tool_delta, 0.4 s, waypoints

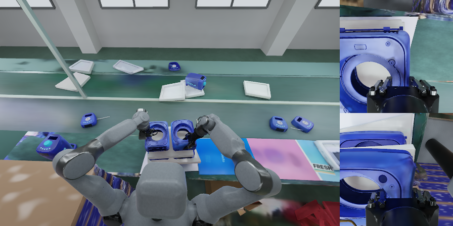R 85 879 454, -50 87 -2, 6 0 -100, 53. L -170 881 530, -1 98 22, -100 0 -6, 34. Camera 1191, -1 76 65, 100 1 0

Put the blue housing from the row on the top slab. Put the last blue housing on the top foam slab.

R514501520499500501478 L509499523501501501480
